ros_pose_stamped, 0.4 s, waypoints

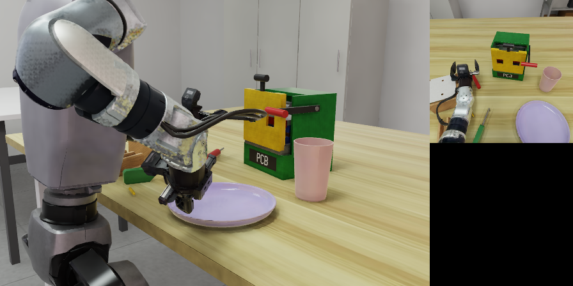R 97 -162 51, 42 51 -75, -78 -22 -59, 23. L 423 199 124, 97 20 12, -21 98 7, 84. Camera -265 -676 291, 61 76 -22, 78 -62 0
right_pose: {position: {x: 0.0974, y: -0.1622, z: 0.0506}, orientation: {x: -0.779, y: 0.516, z: -0.036, w: 0.353}}
right_gripper: {position: 0.0231}
left_pose: {position: {x: 0.4233, y: 0.1985, z: 0.1236}, orientation: {x: -0.044, y: 0.661, z: 0.101, w: 0.742}}
left_gripper: {position: 0.0842}

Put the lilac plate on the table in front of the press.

right_pose: {position: {x: 0.0936, y: -0.1637, z: 0.0404}, orientation: {x: -0.781, y: 0.521, z: -0.035, w: 0.342}}
right_gripper: {position: 0.0219}
